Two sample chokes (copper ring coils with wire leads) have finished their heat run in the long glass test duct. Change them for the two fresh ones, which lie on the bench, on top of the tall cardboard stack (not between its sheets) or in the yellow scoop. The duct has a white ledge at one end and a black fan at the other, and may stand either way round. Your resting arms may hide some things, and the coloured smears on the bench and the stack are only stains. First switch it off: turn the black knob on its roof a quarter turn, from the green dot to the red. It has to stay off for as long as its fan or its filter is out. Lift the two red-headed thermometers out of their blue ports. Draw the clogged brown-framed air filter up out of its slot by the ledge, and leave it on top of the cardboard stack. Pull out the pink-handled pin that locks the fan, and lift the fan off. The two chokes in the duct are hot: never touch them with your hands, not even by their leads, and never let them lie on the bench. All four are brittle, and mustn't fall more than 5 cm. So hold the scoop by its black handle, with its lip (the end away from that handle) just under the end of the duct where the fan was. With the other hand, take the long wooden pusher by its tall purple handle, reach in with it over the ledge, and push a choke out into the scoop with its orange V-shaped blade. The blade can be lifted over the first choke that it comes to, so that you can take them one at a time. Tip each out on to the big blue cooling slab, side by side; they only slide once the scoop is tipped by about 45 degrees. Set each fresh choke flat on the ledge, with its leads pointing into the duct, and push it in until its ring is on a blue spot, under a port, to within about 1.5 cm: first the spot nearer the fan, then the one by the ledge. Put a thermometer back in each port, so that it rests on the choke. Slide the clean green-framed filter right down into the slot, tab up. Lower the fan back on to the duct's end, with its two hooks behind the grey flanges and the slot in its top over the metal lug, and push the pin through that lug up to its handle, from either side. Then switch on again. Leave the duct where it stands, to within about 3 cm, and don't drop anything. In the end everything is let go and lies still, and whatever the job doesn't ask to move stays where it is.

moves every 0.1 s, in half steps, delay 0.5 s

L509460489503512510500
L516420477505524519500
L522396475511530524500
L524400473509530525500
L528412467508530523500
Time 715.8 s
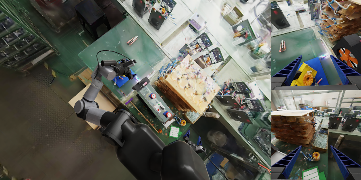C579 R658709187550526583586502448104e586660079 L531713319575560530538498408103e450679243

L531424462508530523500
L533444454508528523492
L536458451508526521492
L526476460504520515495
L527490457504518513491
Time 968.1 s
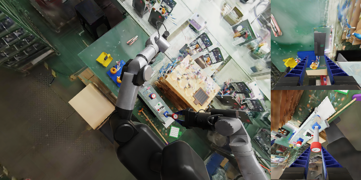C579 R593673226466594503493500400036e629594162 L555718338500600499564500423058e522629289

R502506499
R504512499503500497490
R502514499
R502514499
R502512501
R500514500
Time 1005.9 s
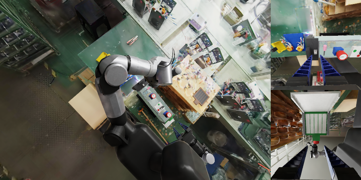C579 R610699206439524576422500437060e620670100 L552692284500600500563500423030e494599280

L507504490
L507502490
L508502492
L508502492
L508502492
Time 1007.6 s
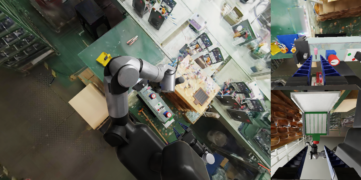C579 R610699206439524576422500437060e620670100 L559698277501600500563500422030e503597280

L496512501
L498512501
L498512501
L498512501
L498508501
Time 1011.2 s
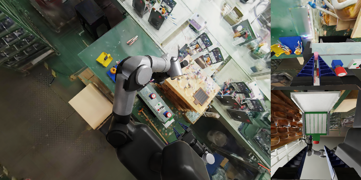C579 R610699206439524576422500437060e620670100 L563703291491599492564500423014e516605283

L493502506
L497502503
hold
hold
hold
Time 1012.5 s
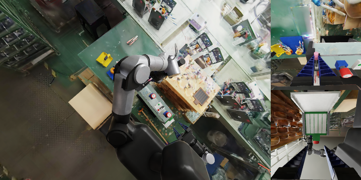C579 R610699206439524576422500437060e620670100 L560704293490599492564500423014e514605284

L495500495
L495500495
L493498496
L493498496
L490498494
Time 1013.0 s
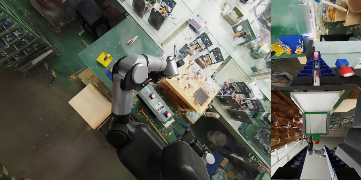C579 R610699206439524576422500437060e620670100 L558704292490599492563500423014e512605284

L490500494
L490500494
L492498494
L492498494
L492500494
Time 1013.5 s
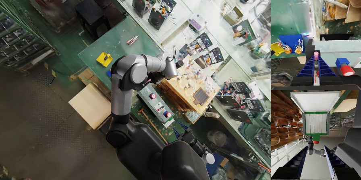C579 R610699206439524576422500437060e620670100 L557704291491599492564500423014e510604284

L492500494
L492498492
L493498496
L495498495
L492500494
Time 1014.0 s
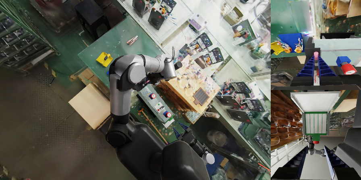C579 R610699206439524576422500437060e620670100 L555704289491599492563500423014e508604283

L492500494
L492498494
L492498494
L492500494
L494500493
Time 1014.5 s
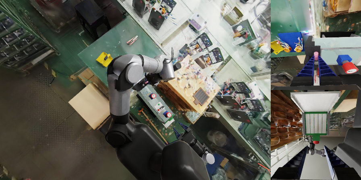C579 R610699206439524576422500437060e620670100 L553704288491599492564500423014e506603283

L492498494
L495498497
L497500497
L497500497
L497500497
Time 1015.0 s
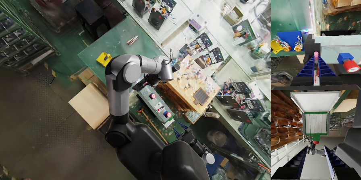C579 R610699206439524576422500437060e620670100 L551704286491599492563500423014e505603283

hold
hold
hold
hold
L500500500
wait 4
L500500500500500500514
L500500500500500500513
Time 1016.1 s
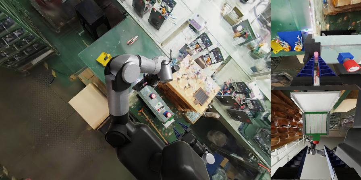C579 R610699206439524576422500437060e620670100 L551704286491599492564500423014e504603283

L500500500500500500510
hold
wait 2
L503472503
L506444507
L527430486503500495500
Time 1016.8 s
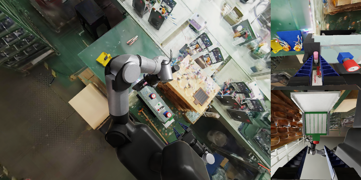C579 R610699206439524576422500437060e620670100 L551704286491599492564500423024e504602283

L541430462504500493500
L545450444503502495500
L542470441503502495500
L536480444
L538482444503502495500
L544484440503500495500
L540486443
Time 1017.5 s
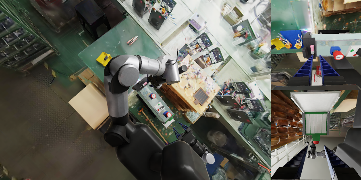C579 R610699206439524576422500437060e620670100 L555691281491599493564500423025e504598280

L538492444503502495500
L541498439502502493500
L537498440503502495500
L538504442503500495505
L540508441501500496505
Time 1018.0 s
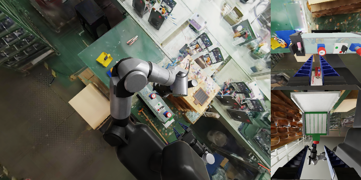C579 R610699206439524576422500437060e620670100 L564686267494600496564501423025e511593275

L535508447501502498500
L524504466
L522502473
L521502471501498496500
L521504471
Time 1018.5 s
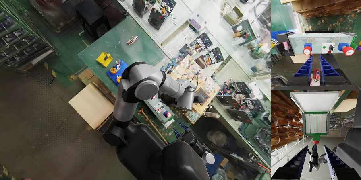C579 R610699206439524576422500437060e620670100 L574687253497600498564501423028e520589270

L516502475e515510502
L515502479e512512507
L512502482
L509500487
L509500489
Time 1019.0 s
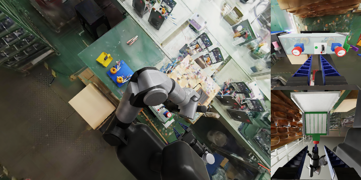C579 R610699206439524576422500437060e620670100 L579689245498600500564501423029e527589265

L511500487499500496500
L511500487
L507500488e508510506
L507498490e507512509
L504498493
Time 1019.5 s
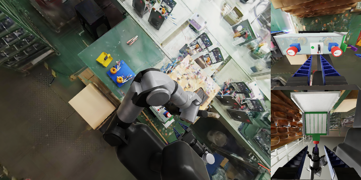C579 R610699206439524576422500437060e620670100 L581690241499600500564501423029e530590265

L503498497
hold
L503498497
L503498497
L503498497
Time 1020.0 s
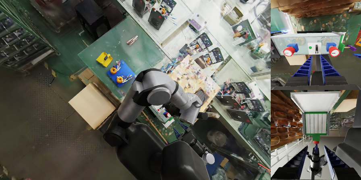C579 R610699206439524576422500437060e620670100 L582690239500600500563500423029e532592266

L503498497
L503498497
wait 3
L501518498
L501534498
L496538501
L496530501
L496518501
L495516504e506518513
L497518503e507522517
L496516499
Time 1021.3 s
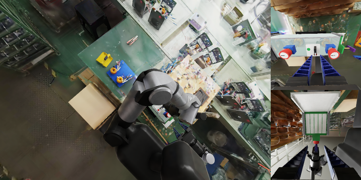C579 R610699206439524576422500437060e620670100 L584694238501600499564499423029e533593266

L496512499
L498510499
L496512501
L497512503e505518511
L497510503e504518513
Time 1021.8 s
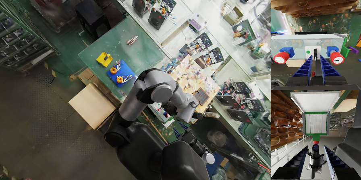C579 R610699206439524576422500437060e620670100 L583699239501600500564499423029e535596268

L498504499501500502471
L498502501502500499471
L498500501502502499484
L501500498500502500491
L501500498500500500491
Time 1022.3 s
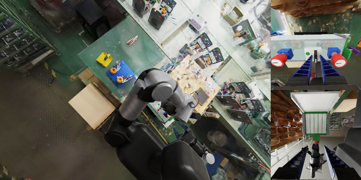C579 R610699206439524576422500437060e620670100 L583701239500600500564499423029e536598269

L501500498500500500491
hold
hold
hold
hold
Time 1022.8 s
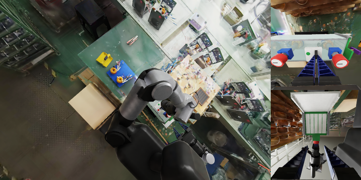C579 R610699206439524576422500437060e620670100 L583702239500600501564501423010e537599269

L501500498499536498491
L501500498500572500491
L501500498500584500491
L501500498498584501491
L501500498498584501491
L501500498500582500491
L501500498499582498491
L501500498499582498491
L501500498500582500491
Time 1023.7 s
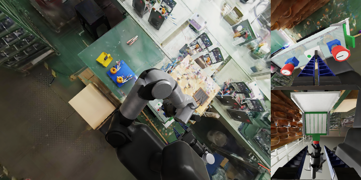C579 R610699206439524576422500437060e620670100 L583702239500600501518501402010e537602271

L502500499500584500491
L502500499500548500491
L501500498499510498491
hold
hold
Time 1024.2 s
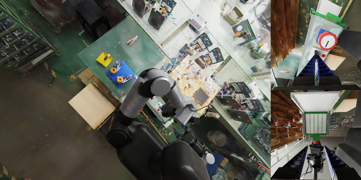C579 R610699206439524576422500437060e620670100 L583702239500600500444500417010e538605273

hold
hold
L502500499500502500523
L502500499500502500523
L500500500500500500517
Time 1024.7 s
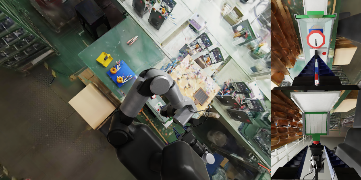C579 R610699206439524576422500437060e620670100 L583702239500600500423500436010e538606273

hold
hold
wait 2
L499472502
L499446502
L504430501
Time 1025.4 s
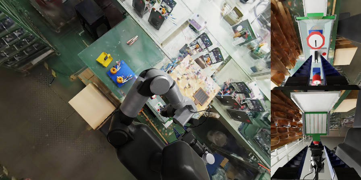C579 R610699206439524576422500437060e620670100 L583702238500600500423500436031e538606273

L502432501
L504458501
L504486501
hold
hold
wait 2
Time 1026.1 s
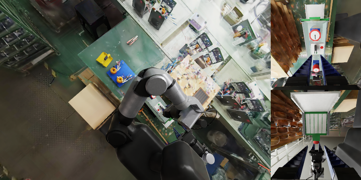C579 R610699206439524576422500437060e620670100 L583689238500600500423500436031e534601273

hold
hold
hold
hold
hold
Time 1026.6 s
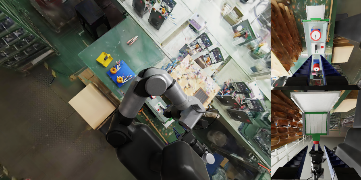C579 R610699206439524576422500437060e620670100 L583688238500600500423500436031e534601272

hold
hold
hold
hold
hold
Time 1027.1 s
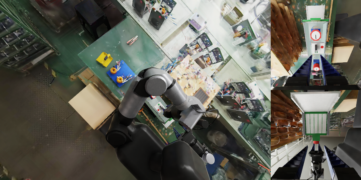C579 R610699206439524576422500437060e620670100 L583688238500600500423500436031e534601272

done
